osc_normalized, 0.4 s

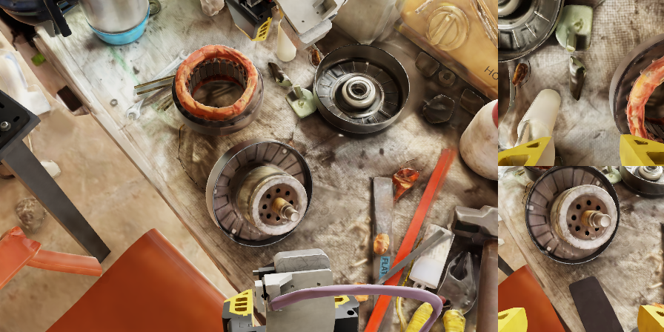R 5 -24 152, 61 53 -59, 66 -75 1, 61. L 285 188 121, -3 -12 -99, -96 29 0, 36. Camera -105 -70 693, 34 26 -90, 59 -81 -1

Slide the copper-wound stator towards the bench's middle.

[0.000, 0.000, 0.000, 0.000, 0.000, 0.000, -0.28, -0.002, -0.001, 0.002, -0.005, -0.005, 0.002, 0.23]
